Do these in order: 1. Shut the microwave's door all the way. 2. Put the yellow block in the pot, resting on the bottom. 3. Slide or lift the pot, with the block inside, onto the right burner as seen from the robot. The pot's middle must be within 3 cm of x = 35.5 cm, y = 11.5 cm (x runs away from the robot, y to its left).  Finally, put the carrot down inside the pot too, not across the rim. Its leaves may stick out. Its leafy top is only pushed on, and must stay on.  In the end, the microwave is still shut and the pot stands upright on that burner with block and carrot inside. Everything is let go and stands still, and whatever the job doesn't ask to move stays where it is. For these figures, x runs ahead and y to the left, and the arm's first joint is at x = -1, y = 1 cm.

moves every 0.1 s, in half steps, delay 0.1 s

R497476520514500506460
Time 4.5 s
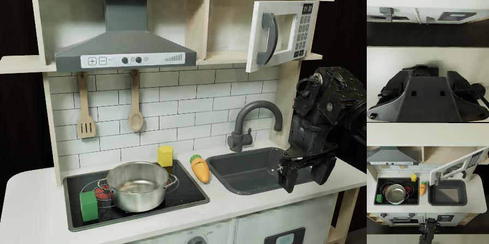C522 R547571354499599510407503463051

R498454541528500512460
R499442548535500516464
R501444547534502515482
R501446547534502512500
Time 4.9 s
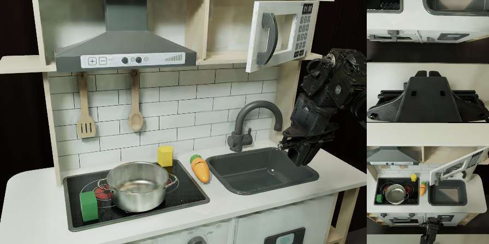C522 R546561361488594531407500463000

R502444545534502512500
R502444545532502513500
R504444547532502513500
R504444547534502512500
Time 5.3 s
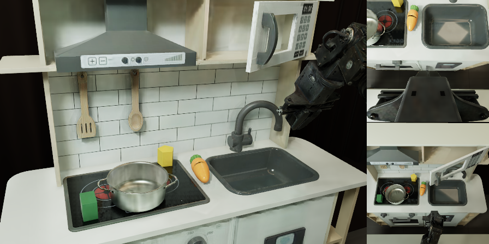C522 R545548370477582553407499463000

R507446547532504510500
R504446547532502513500
R504444547532502513500
R499448548531502512500
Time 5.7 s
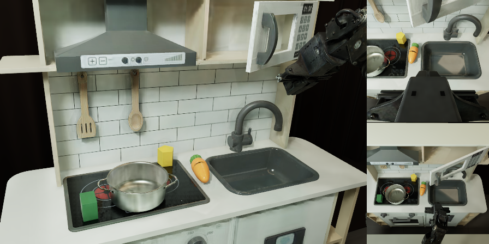C522 R544538378471566569407498463000

R490450549534498512500
R480460554520498506500
R472468558506500500500
R474484545
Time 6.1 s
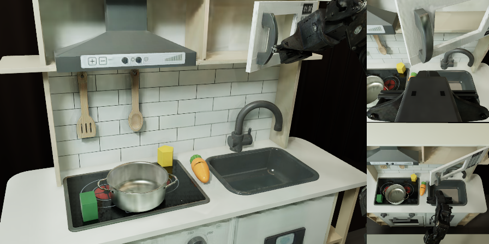C522 R541526388468548581407498464000

R463496545
R456494552
R461498543
R463504548
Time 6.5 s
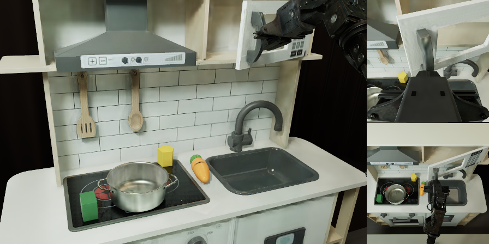C522 R536524395467549581407497463000

R454502553
R461504541
R461508543
R460504553
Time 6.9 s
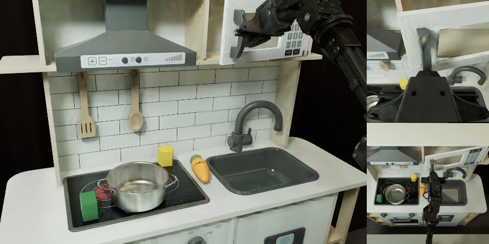C522 R529524404467549580407497463000

R458508558
R463512556
R467512552
R468514551496500496500
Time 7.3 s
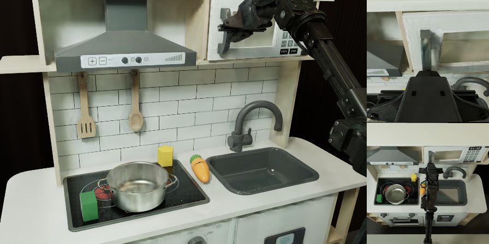C522 R522523413466549580407497463000

R478512532
R486514522
R494520491499500499500
R505520465500500500500
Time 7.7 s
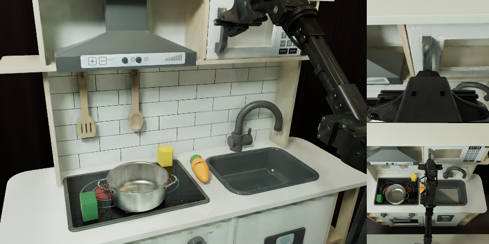C522 R522521414467547582407497464000

R492538455497490491500
R476550456493482484500
R476530462497484489500
R478530471497486489540
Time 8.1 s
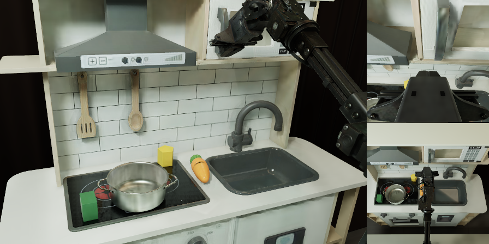C522 R519532407464556575409499457000

R476536476496486487540
R476536479494486489540
R482528481499488490520
R489514489501492493507
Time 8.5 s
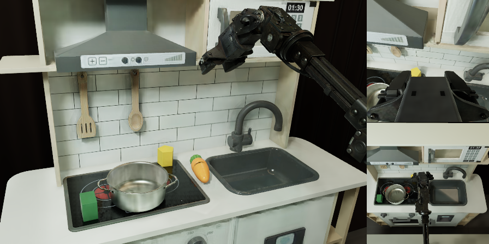C522 R515539404462562569413501451050

R490510490501492493500
R492514491501494493500
R493514490500494494500
R493510490501494493500
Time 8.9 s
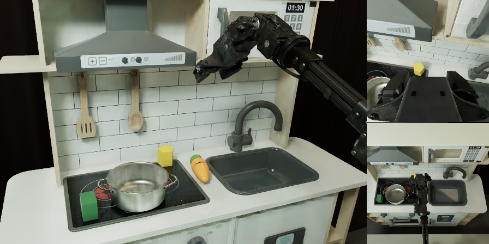C522 R513542402461564566415502448050

R494510491501494493500
R492510491501494493500
R492512491500494494500
R493510493501494496500
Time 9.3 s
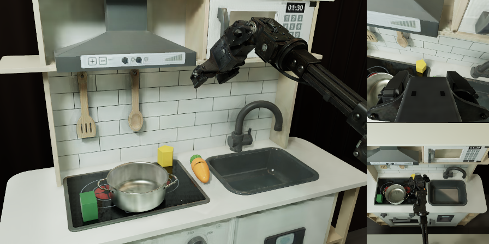C522 R512544401460565565416503446050

R497504497503496494500
hold
hold
hold
hold
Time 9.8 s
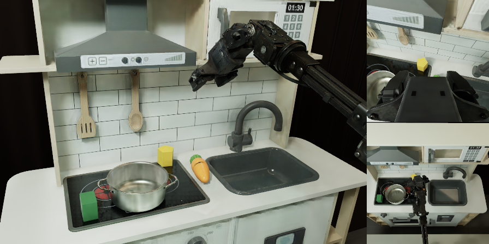C522 R511545401460566564417503445050

hold
hold
hold
hold
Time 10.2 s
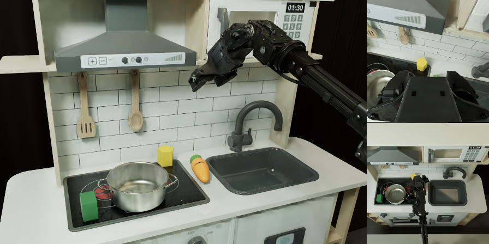C522 R511544400461566564417505444050

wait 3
R498526513497494497500
R495556524494486494500
R494570528489484494500
R495572538490484493500
R491574545493482490500
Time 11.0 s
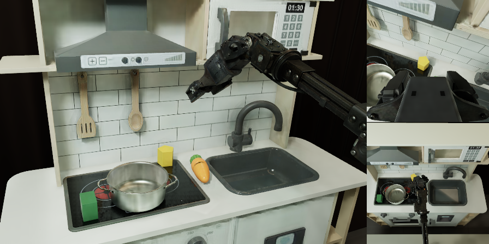C522 R509553404455567559427511432050

R492566541492484491500
R488562548492482491500
R485560556493480490500
R488554554493486493500
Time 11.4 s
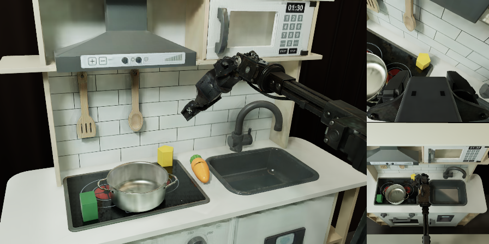C522 R506565412452573550441515421050

R488550551493484493500
R488552548492482491500
R490550544490484493500
R493544530489488494500
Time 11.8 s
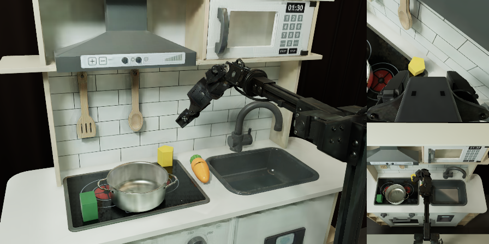C522 R503572421451575543453519414050

R495534524490492496500
R497526523493492499500
R497524523493494499500
R500524520492496497500
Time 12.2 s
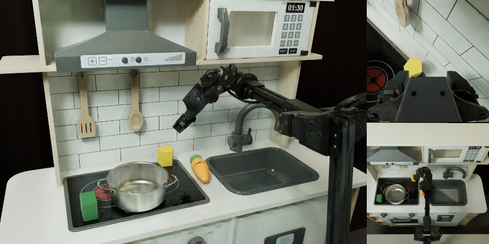C522 R501575425450577539459518411050

R498520516493496499500
R500520514494496497500
R500522514494496497500
R500520514493496499500
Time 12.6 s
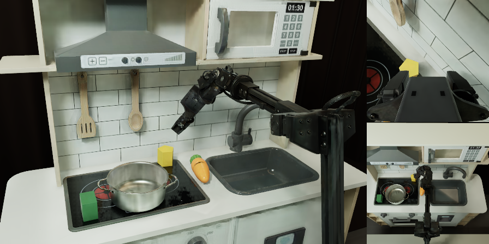C522 R500577428450578537463519409050

R503518511494498500500
R504516507
R504510504
R504510504
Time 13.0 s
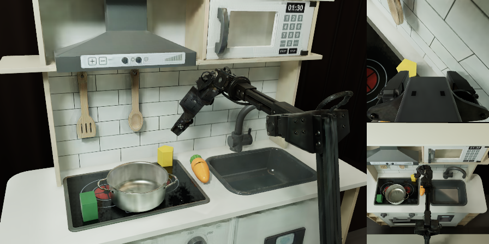C522 R500578429450579535465519408050

R504508504
R504508501
R504508504
R504510504493502501500
R504508501
R506510503
R506510503
R506510503
R504508501
R504510501
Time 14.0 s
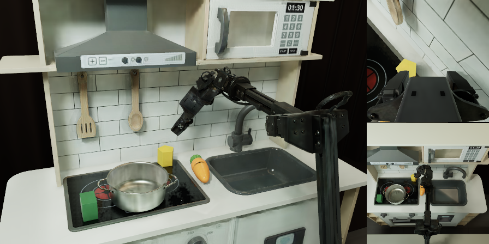C522 R500579429450579535465518408050

R503506503
R503504503
R503506500
R503506500
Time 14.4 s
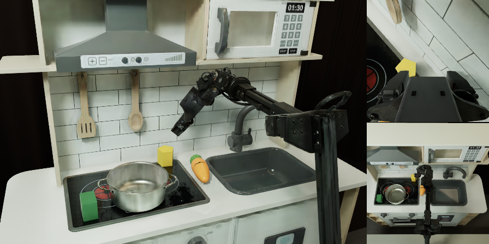C522 R500579429450579535465518408050

R501504501
R503504500
R504506501
R503504500
R503504500
R503506500
R480518486492504489500
R458528471486506477500
R452540468483502474500
R448548467482500476500
R472554480476502479500
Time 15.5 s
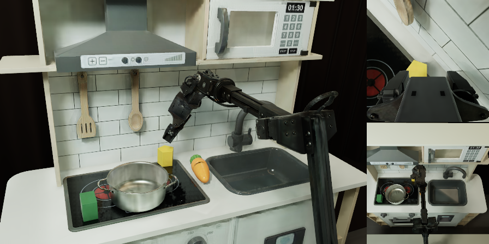C522 R495583425463588530463516408050

R485560490472500483500
R496562496470500484500
R501562499470502484500
R500542500482502490476
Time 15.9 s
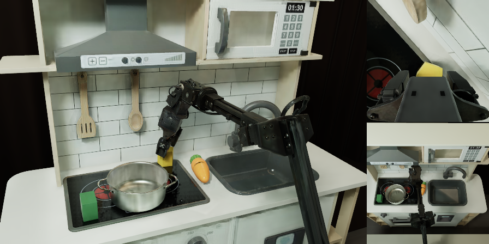C522 R492593423473595513465503406050

R500524500493502496476
R501508499497502497487
R503506500499502499490
R500476500511502506490
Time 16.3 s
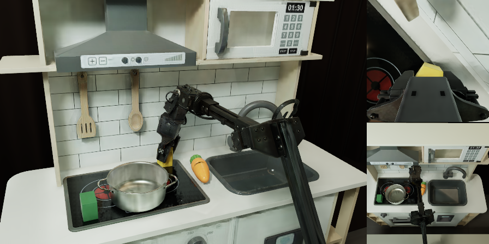C522 R492596423476597509465500406037

R499444501525500512490
R497434494530494513490
R496430484528490514490
R490444476524484510490
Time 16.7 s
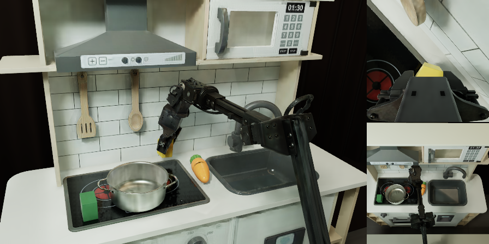C522 R492587423468592524466513407037

R486454469521480507490
R483460466521476507490
R482460464520476509490
R488470476511486506490
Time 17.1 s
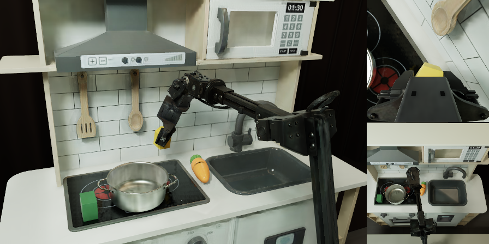C522 R490581417461587531481525405037

R494484489504496504490
R496494496
R496498496
R497496497
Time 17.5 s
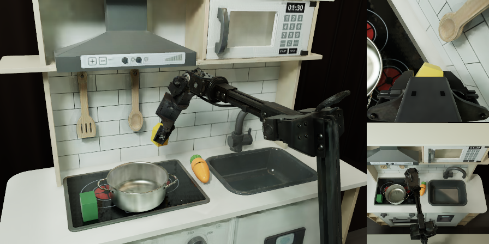C522 R490579416460586532482527405037

R497496497
R496496496
R497496497
R497496497
R497496497
R497496497
R497494497
hold
R496498499
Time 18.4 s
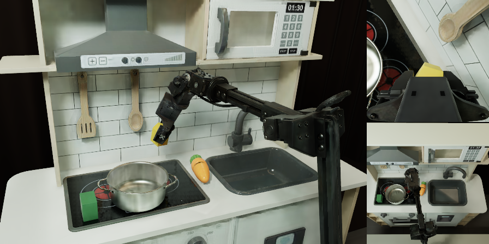C522 R490579416459586532482527405037

hold
R488496470492490494490
R478496440485480487490
R481496452489484491490
R475492452490484493490
R472492437486478489490
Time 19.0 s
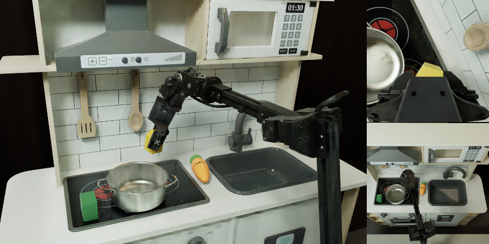C522 R487580407463591519494518402037

R478492454492484491490
R474500450489482491490
R471506439483478486490
R477506450486484489490
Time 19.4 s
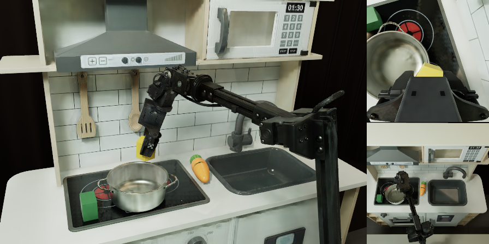C522 R482579396468595507508509401037

R471510447487482490490
R471520439480480486490
R475518452485484490490
R479542473493492496490
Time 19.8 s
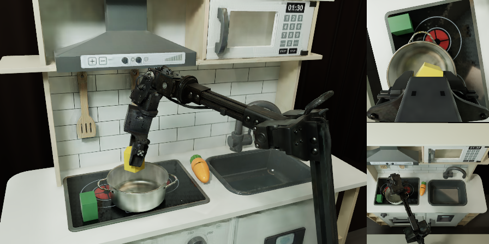C522 R477581386475597495520500402037

R486562486
R490560487
R489552489
R487556493
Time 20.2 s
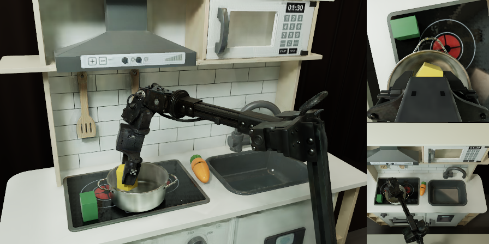C522 R475590385474597495520501402037

R492544494
R496526496
R496512496499500499514
R499508496499500499509
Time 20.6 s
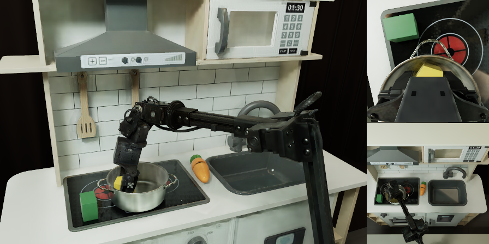C522 R474595385475597495520500402040

R499508496499500499505
R497506497
R503474500500504497500
R508444503501508493500
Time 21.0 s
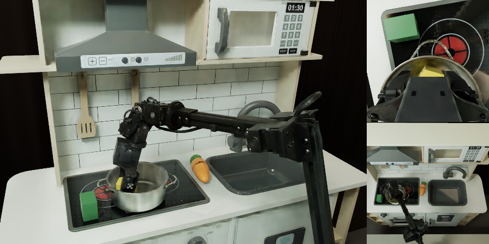C522 R474595384476597494521499402046

R511438492502518487500
R514446483504524482500
R514470469504522482481
R510490462502518484481
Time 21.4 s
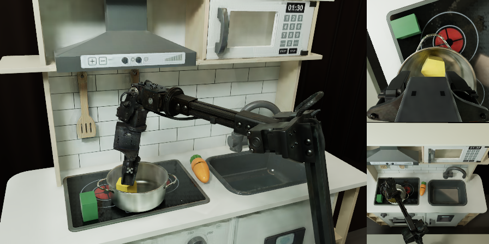C522 R476585382485599499505499400037

R512500463499514484489
R509504475500508489500
R509502480499508490500
R510500482500510492500
